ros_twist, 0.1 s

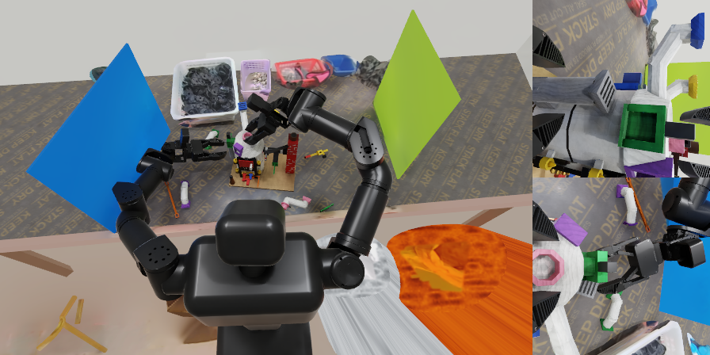R 557 28 234, 8 66 -74, 99 -12 0, 52. L 595 144 97, 22 -94 -25, -97 -23 1, 50. Camera -167 -34 1178, 49 0 -87, -3 -100 -1

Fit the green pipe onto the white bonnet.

right_twist: {linear: {x: -0.002, y: -0.045, z: 0.049}, angular: {x: 0.00, y: 0.00, z: 0.00}}
right_gripper: {position: 0.053}
left_twist: {linear: {x: 0.000, y: 0.000, z: 0.000}, angular: {x: 0.00, y: 0.00, z: 0.00}}
left_gripper: {position: 0.050}
